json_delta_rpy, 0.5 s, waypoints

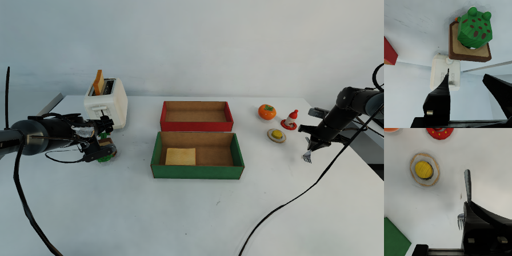R 399 -424 66, 9 -4 -100, -46 -89 -1, 6. L 419 357 126, 69 35 -64, -47 88 -3, 77. Camera 15 32 512, 73 -2 -68, -1 -100 2

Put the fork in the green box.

{"right": {"position": {"x": 58.2, "y": 90.7, "z": 42.5}, "rotation": {"roll": -7.5, "pitch": -5.5, "yaw": 27.6}, "grip": 0.00}, "left": {"position": {"x": 0.1, "y": -0.3, "z": 0.3}, "grip": 0.78}}
